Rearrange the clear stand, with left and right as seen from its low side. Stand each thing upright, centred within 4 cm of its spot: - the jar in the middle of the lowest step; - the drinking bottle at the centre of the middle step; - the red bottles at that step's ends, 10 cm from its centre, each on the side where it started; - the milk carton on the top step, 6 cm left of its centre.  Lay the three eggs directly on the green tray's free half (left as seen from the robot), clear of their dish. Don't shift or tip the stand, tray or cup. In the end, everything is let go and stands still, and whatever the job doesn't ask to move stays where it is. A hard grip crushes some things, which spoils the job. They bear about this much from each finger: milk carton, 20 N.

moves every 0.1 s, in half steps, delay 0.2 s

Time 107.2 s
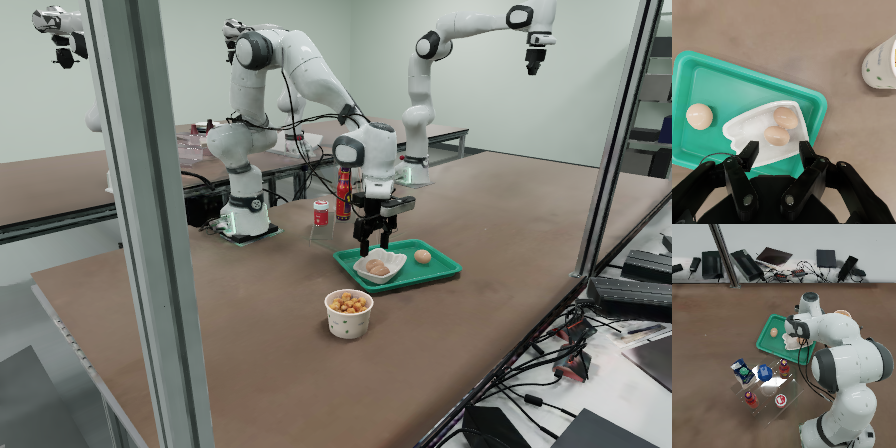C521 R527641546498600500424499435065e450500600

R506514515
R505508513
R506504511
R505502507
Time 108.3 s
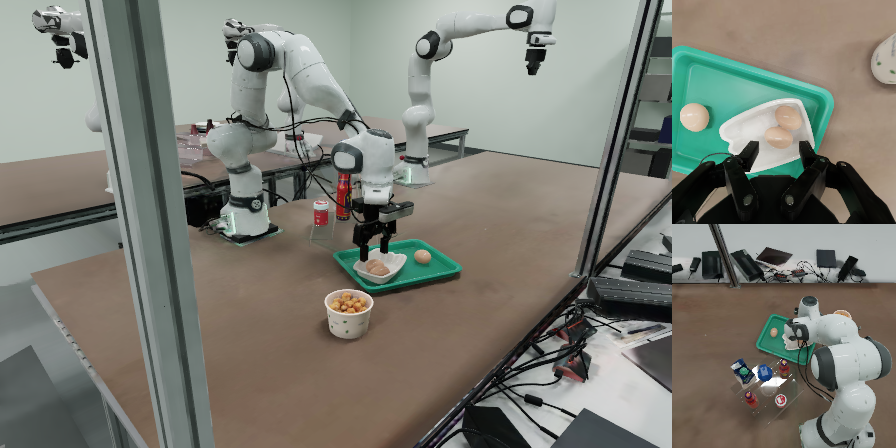C521 R527644548500600500424500436065e451501599

hold
hold
hold
R503502497500504500500
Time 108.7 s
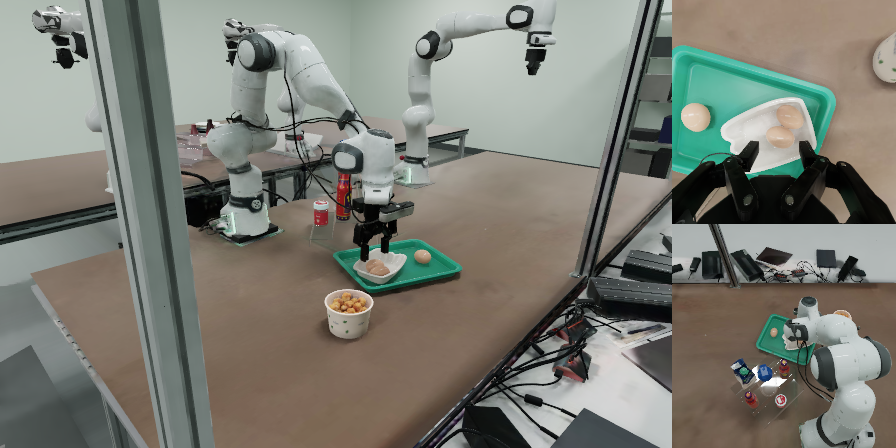C521 R528644549500600500423500436065e451501599

R505504496500508500500
R507514497500510500500
R507524497500508500500
R506536498
R504546499
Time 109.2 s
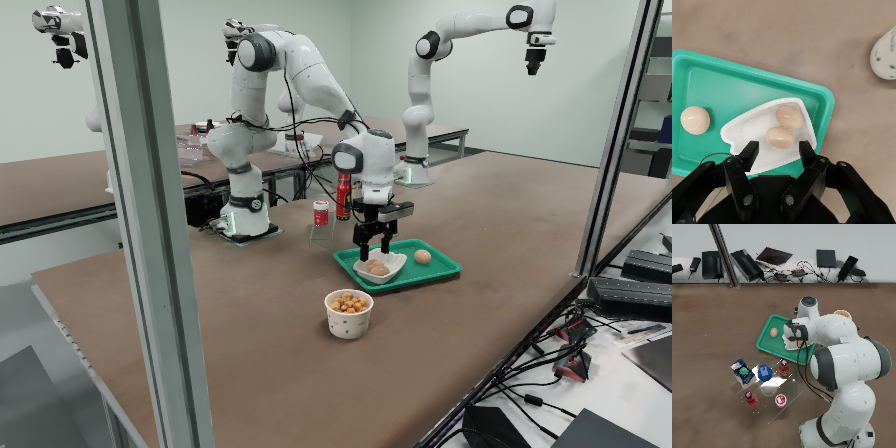C521 R528645548500600500421500439065e451501599

R503548497
R503544497
R501532497
R499520498
